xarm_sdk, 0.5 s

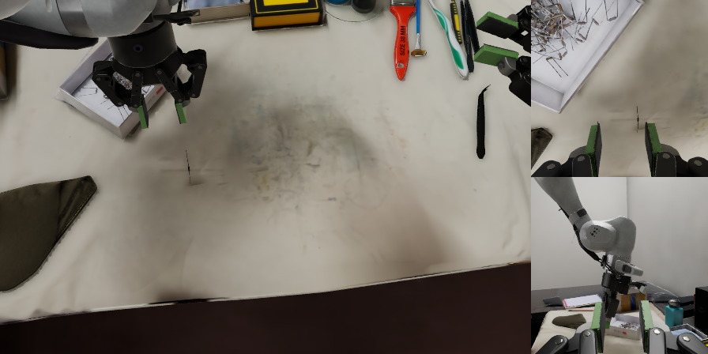R 410 -260 246, 16 95 28, 99 -17 0, 35. L 410 113 69, -24 -9 -97, 10 -99 7, 43. Camera -10 -3 841, 39 -2 -92, 0 -100 2
right.set_servo_cartesian([410.2, -260.3, 246.2, -0.1, -74.0, -99.7])
right.set_gripper_position(343)
left.set_servo_cartesian([410.3, 112.7, 69.1, 175.8, 14.3, 4.5])
left.set_gripper_position(421)

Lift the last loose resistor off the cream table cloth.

right.set_gripper_position(340)
left.set_servo_cartesian([365.3, 85.9, 47.3, 181.1, 24.7, 9.0])
left.set_gripper_position(423)
